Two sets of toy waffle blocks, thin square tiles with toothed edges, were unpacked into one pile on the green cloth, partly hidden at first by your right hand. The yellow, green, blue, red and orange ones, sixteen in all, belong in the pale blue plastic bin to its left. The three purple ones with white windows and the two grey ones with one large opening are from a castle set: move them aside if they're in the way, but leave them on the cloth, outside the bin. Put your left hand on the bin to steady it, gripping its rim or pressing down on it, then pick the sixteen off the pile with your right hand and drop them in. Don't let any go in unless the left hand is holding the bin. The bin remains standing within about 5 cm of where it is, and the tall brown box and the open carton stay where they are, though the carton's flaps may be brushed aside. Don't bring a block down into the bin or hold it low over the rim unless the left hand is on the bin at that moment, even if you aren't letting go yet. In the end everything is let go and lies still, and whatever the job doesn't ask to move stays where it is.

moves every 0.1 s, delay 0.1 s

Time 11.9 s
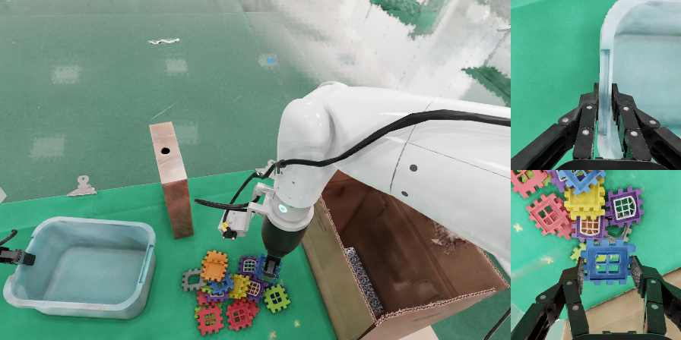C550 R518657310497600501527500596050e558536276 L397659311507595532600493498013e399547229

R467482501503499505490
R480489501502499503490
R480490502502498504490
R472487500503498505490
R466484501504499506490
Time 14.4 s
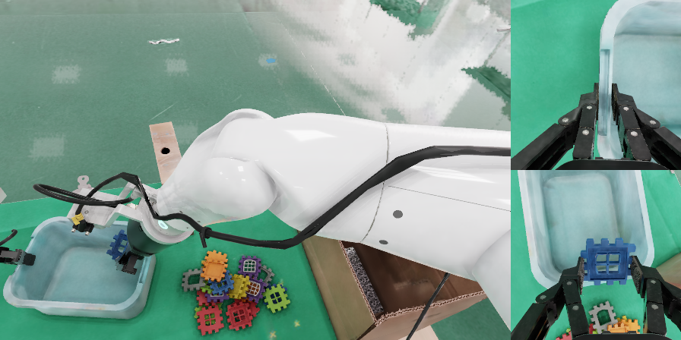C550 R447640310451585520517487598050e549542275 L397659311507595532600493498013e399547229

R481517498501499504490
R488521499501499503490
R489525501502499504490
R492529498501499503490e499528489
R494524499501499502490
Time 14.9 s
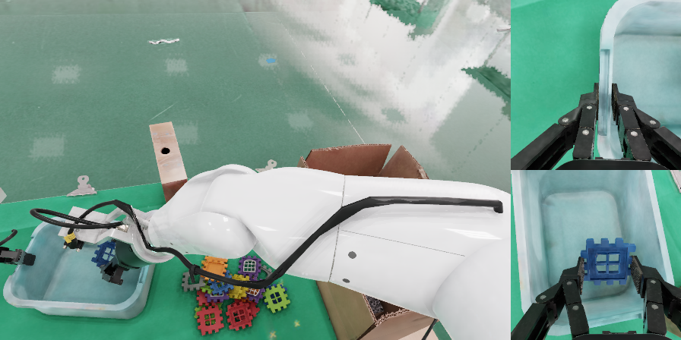C550 R440651310445580522516485598050e547552272 L397659311507595532600493498013e399547229

R494516499
R496513499500500502490
R497511500
R500511499
R499509499
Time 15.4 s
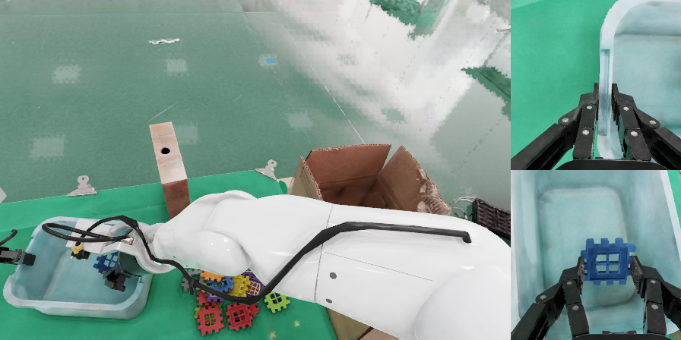C550 R438658311443579522516484597050e546559269 L397659311507595532600493498013e399547229

R498509498
R499509498
R499508498
R499506499500499500516
R499504498500499500516
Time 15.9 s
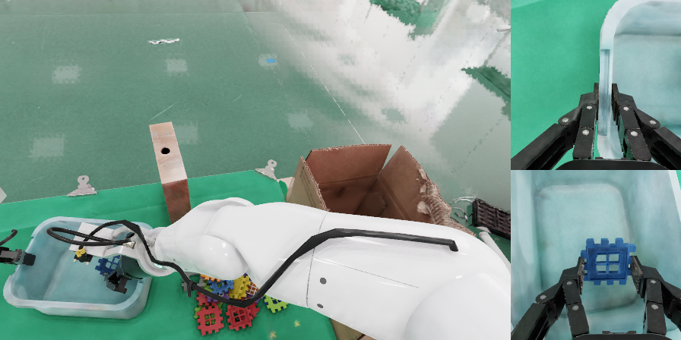C550 R438661311443579522515484598051e545561268 L397659311507595532600493498013e399547229

R500503498500500500513
R500502498
R500502498
hold
hold
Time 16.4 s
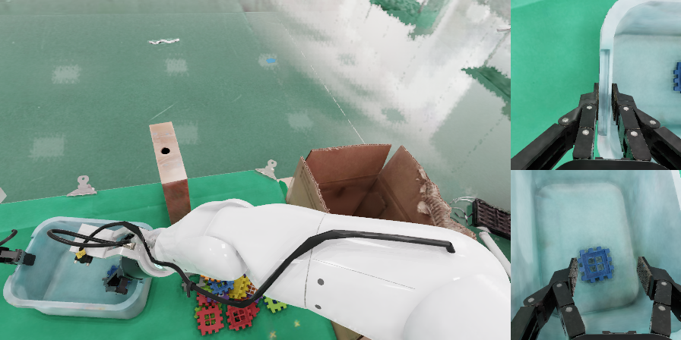C550 R438661311443579522515484597064e545561268 L397659311507595532600493498013e399547229

hold
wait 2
R507491497498504499500
R514481495497507498500
R525469497496509496500
R533463497494514494500
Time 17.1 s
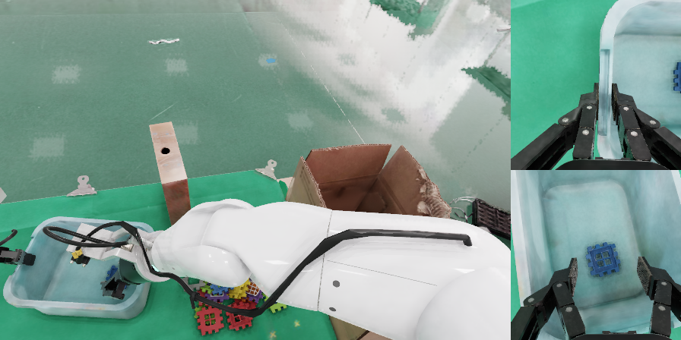C550 R442655307447582522525490596064e547556270 L397659311507595532600493498013e399547229

R533463498494515493500
R531467497493514493500
R532472495491514492500
R532474494491514492500
R530479492492514493500
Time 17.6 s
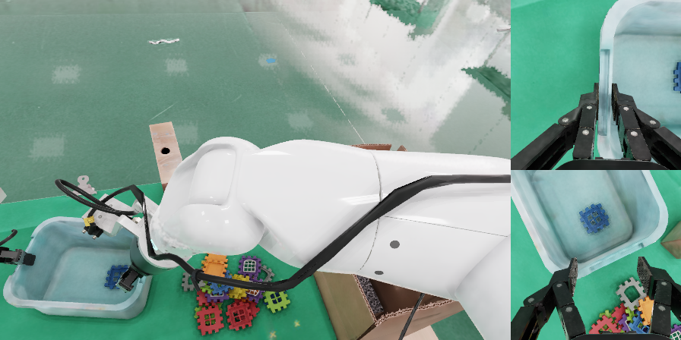C550 R457642305462590522548499588064e548544275 L397659311507595532600493498013e399547229

R532484492492515493500
R520491495495509496500
R521496496496509497500
R531500492494514495500
R525500495496509496500
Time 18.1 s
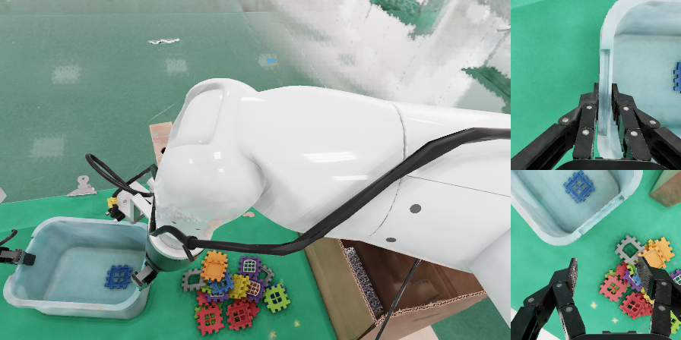C550 R473637301477596517569503572064e547537276 L397659311507595532600493498013e399547229

R522504496496509497500
R529511494495514496500e506491501
R525510495496511496500e505490502
R522511496497510497500
R524517495496513497500
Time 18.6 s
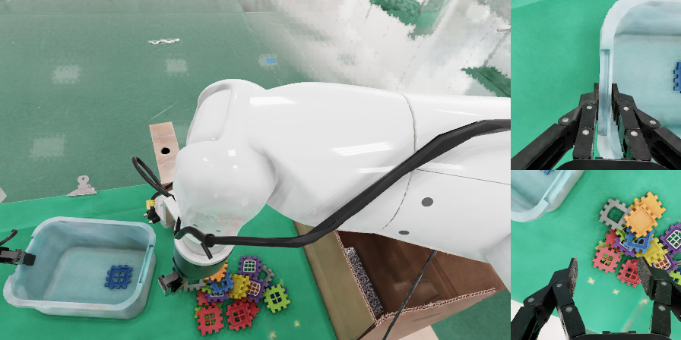C550 R484641299485598514582504558064e549535277 L397659311507595532600493498013e399547229

R525519494496511497500
R524520495495511496500
R526524495494512495500e500504499
R523523493494511496500e499503499
R517522494495509497500
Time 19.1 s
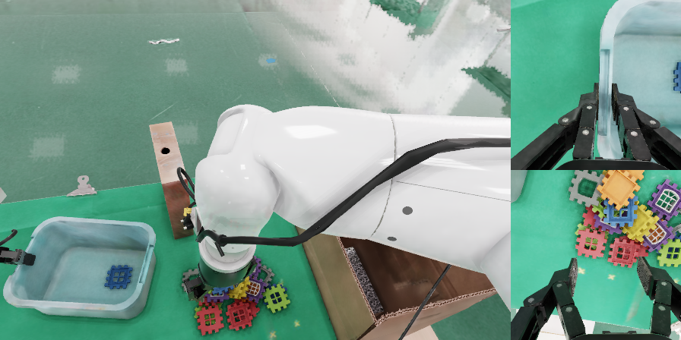C550 R497653296495600507592502540064e550538276 L397659311507595532600493498013e399547229

R515521495496508498500
R515520494496507498500
R512516496497506498500
R510513497498504498500
R506510496
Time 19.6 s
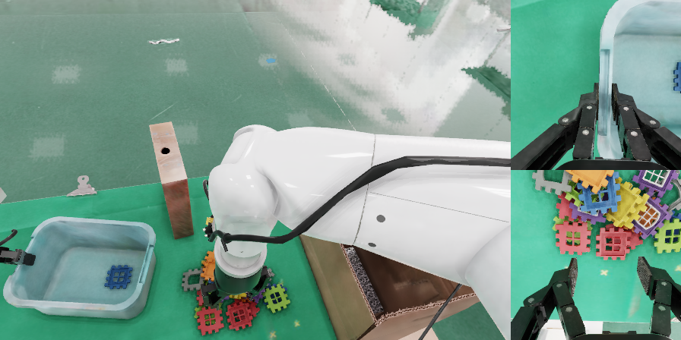C550 R503662295499600502596500529064e550543275 L397659311507595532600493498013e399547229

R505509498
R505507499500501500500
R506507499
R505506499
R506506499
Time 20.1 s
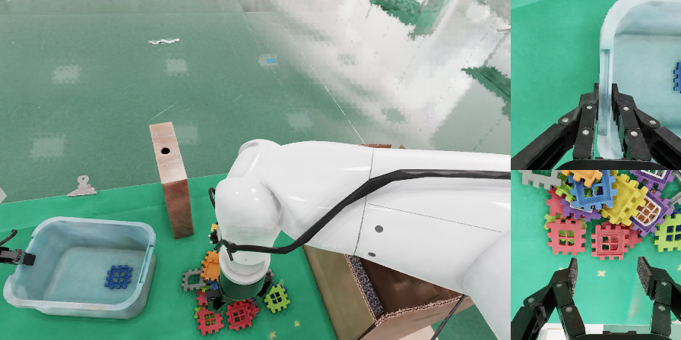C550 R505666294499600502596500528064e551545275 L397659311507595532600493498013e399547229

R505506500
R503504500
R502501500
hold
hold
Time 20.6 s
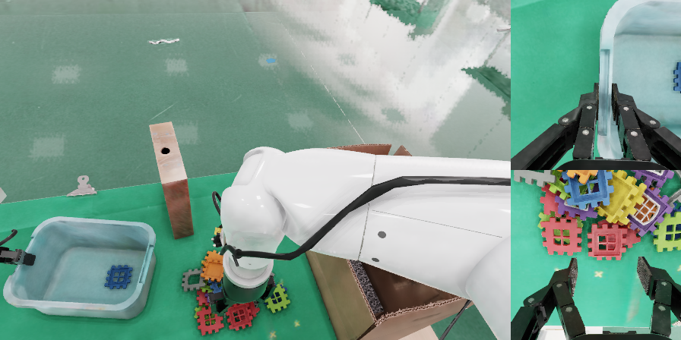C550 R507667294499600502596500528064e552547274 L397659311507595532600493498013e399547229

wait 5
R500507501
R501514501
R502524499
R501529498
R501527498
R500523498
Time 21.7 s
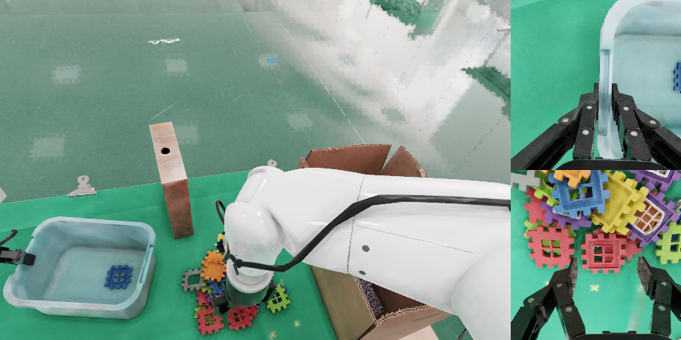C550 R508676295499600502596500528064e552551273 L397659311507595532600493498013e399547229

R499517498
R498513497
R498508499
R498505499
R499503499500500499477
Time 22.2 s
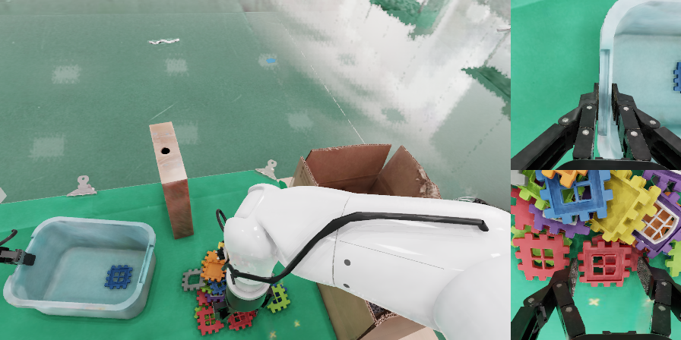C550 R508683294499600502596500527064e550555271 L397659311507595532600493498013e399547229

R499502499500500499477
R499501498499500500485
R498501498499500501492
R498501498500501500492
R498501498500501500492
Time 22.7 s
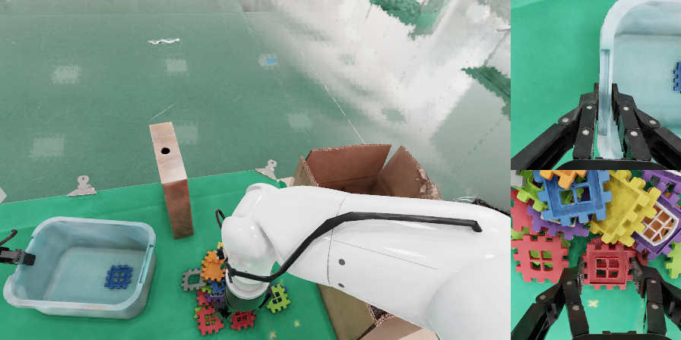C550 R508683295500600502596500527050e549555271 L397659311507595532600493498013e399547229

R498495498
R498490497
R497478500
R496470501
R491463503e502484506
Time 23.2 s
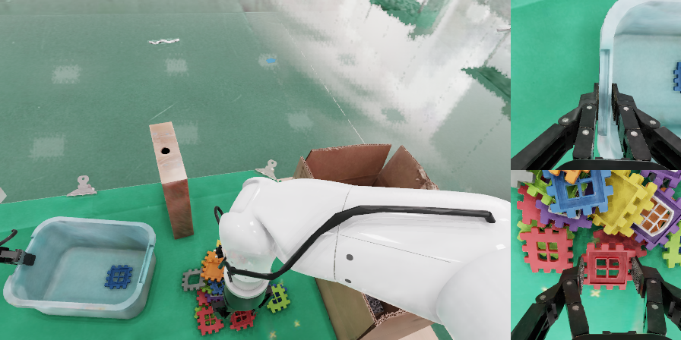C550 R507676294500600502596499527050e549552272 L397659311507595532600493498013e399547229

R490462502e499483506
R490469503
R490476502
R492487500
R496495499
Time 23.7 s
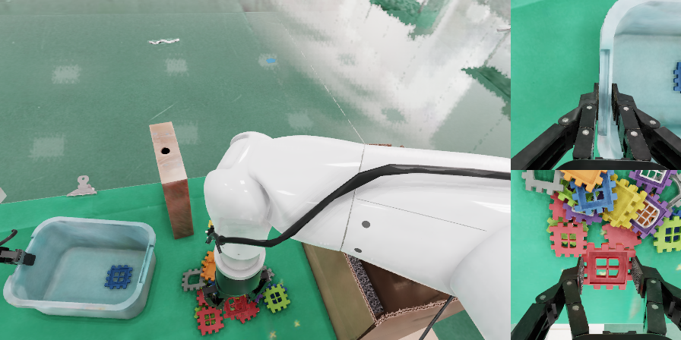C550 R503662296500600503596499527050e549545275 L397659311507595532600493498013e399547229

R498500498
R498500498
R498500498
R499500498
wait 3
R489497501500499502476
R478493503501499504490
R468489506502498506490
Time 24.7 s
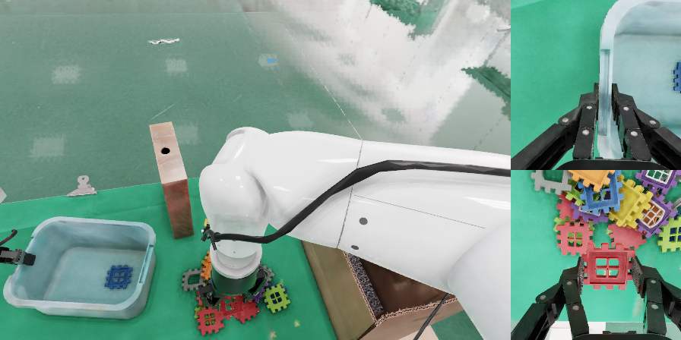C550 R500662295498600502596501527050e548544275 L397659311507595532600493498013e399547229

R465487507503498508490
R465486507503498508490
R467485508504498508490
R466483508504498509490
R466483508504498510490
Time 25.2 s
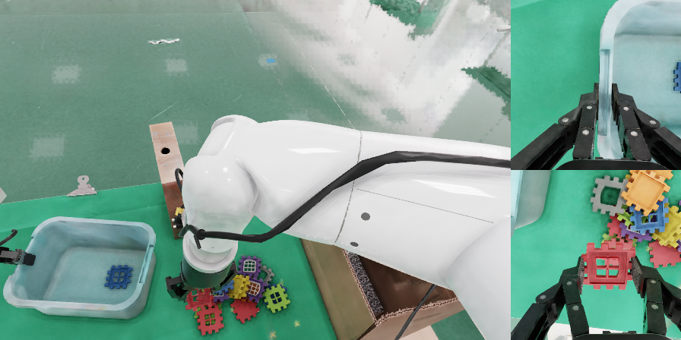C550 R481654297483598507594514532050e547543275 L397659311507595532600493498013e399547229

R482490508503499506490
R481489507503499506490
R474485507504498508490
R467482508504498510490
R481489507503499506490
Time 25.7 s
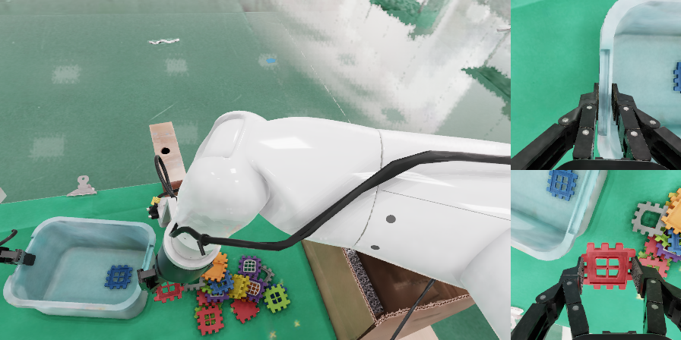C550 R469647299471595511591524535050e549543275 L397659311507595532600493498013e399547229

R480491506503499506490
R473489506503498508490
R466486507503498510490
R480492505502499506490
R479496505503499505490
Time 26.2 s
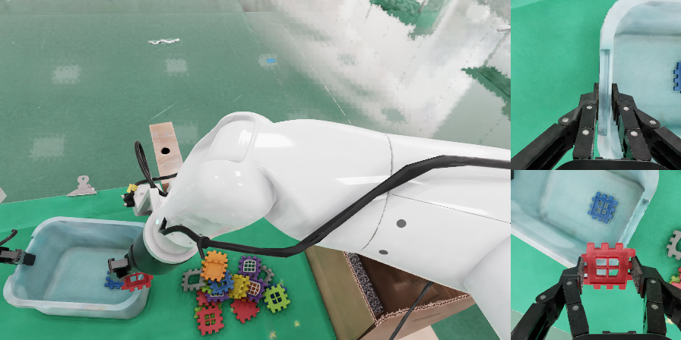C550 R456641301458590514586534539050e550544275 L397659311507595532600493498013e399547229

R471498507504498507490
R464497505503498509490
R470507505502499507490
R476514505502499506490
R481516503502499505490
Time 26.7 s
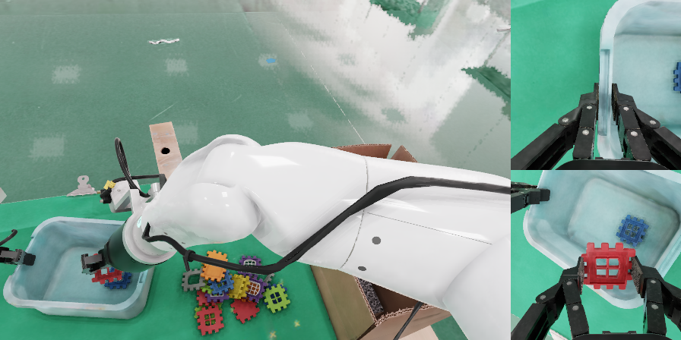C550 R441642304446583517580543543050e547550273 L397659311507595532600493498013e399547229

R486513503502499503490
R491507502
R495507501
R496509502501500501490
R497510501
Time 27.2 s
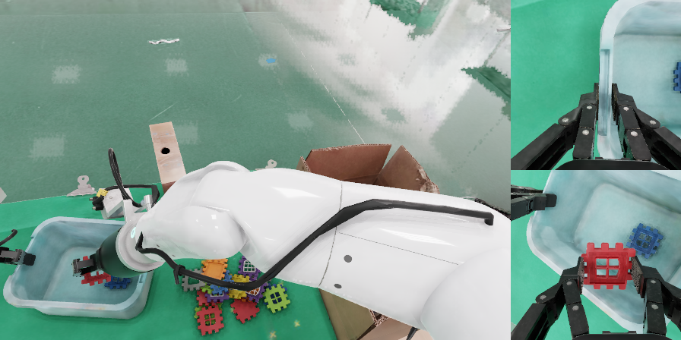C550 R436647305443580518578545544050e545555271 L397659311507595532600493498013e399547229

R498509501
R497507502
R497507502500499501490
R497506501
R499504501500500500516
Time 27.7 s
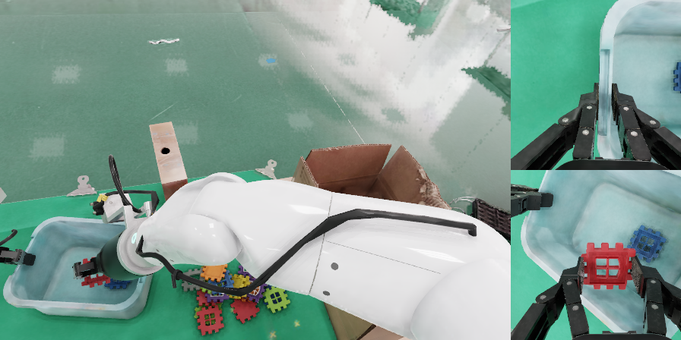C550 R435650306443580518577545545050e544557270 L397659311507595532600493498013e399547229

R498502500500500500516
R499501501501500500513
R500501501
hold
hold
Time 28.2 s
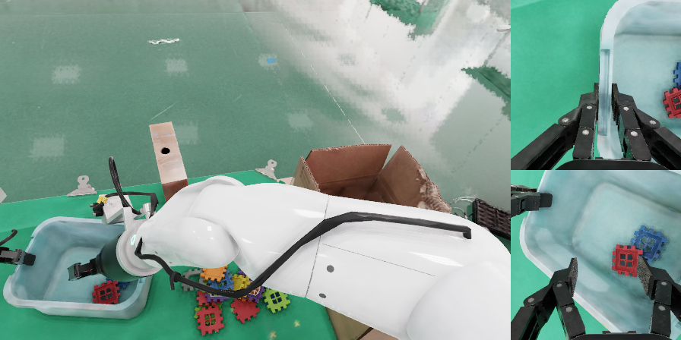C550 R434651306443580518577545545064e544557270 L397659311507595532600493498013e399547229

hold
hold
R509494499501497498500
R517487498502494496500
R527483502504491493500
R533483502505488491500
